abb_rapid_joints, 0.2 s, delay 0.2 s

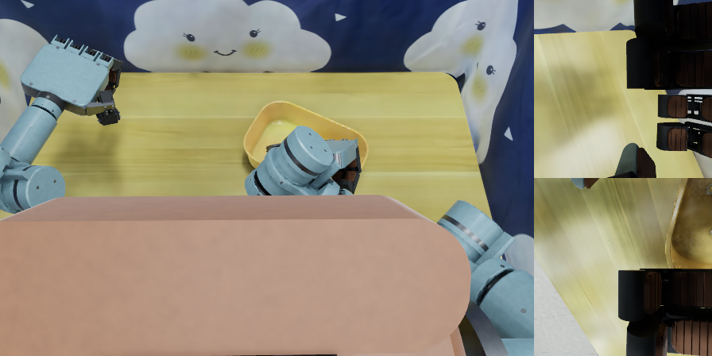R joints 147 -116 -132 -57 -29 105 39, 356 -117 68, -65 -2 -76, -49 78 40, 143, tips -78 -43 123, -126 -204 91, -100 -216 88, -14 -81 61, 5 -92 53. L joints -31 103 -119 121 -12 -87 34, 508 272 167, 2 16 -99, 100 9 4, 18, tips -72 83 100, -69 107 104, -47 120 105, -12 82 60, 8 91 52. Camera 8 -14 846, 44 -2 -90, -1 -100 1
T_ROB_R: MoveAbsJ [147.0,-116.4,-131.7,-57.4,-28.6,105.0,39.5], vmax, fine, tool0;
T_ROB_R: g_MoveTo 143.3;
T_ROB_R: Set_thumb [-77.6,-43.2,123.5];
T_ROB_R: Set_index [-125.6,-204.2,91.3];
T_ROB_R: Set_middle [-99.6,-215.7,87.9];
T_ROB_R: Set_ring [-14.1,-81.4,61.4];
T_ROB_R: Set_little [5.4,-92.1,52.7];
T_ROB_L: MoveAbsJ [-31.4,103.2,-119.1,120.7,-12.3,-87.0,34.2], vmax, fine, tool0;
T_ROB_L: g_MoveTo 18.3;
T_ROB_L: Set_thumb [-71.8,82.6,99.9];
T_ROB_L: Set_index [-69.3,107.5,104.3];
T_ROB_L: Set_middle [-47.4,120.3,105.1];
T_ROB_L: Set_ring [-12.1,82.1,60.3];
T_ROB_L: Set_little [8.3,91.4,52.4];

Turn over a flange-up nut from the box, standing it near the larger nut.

T_ROB_R: MoveAbsJ [146.9,-116.5,-131.9,-56.7,-28.7,104.6,40.2], vmax, fine, tool0;
T_ROB_R: g_MoveTo 145.0;
T_ROB_R: Set_thumb [-77.1,-43.3,123.4];
T_ROB_R: Set_index [-125.4,-203.8,91.8];
T_ROB_R: Set_middle [-99.3,-215.2,88.4];
T_ROB_R: Set_ring [-14.1,-81.4,61.6];
T_ROB_R: Set_little [5.4,-92.1,52.8];
T_ROB_L: g_MoveTo 19.4;
T_ROB_L: Set_thumb [-71.2,82.7,99.6];
T_ROB_L: Set_index [-69.1,107.2,104.1];
T_ROB_L: Set_middle [-47.1,119.4,104.6];
T_ROB_L: Set_ring [-12.1,82.5,61.1];
T_ROB_L: Set_little [8.3,91.6,53.0];
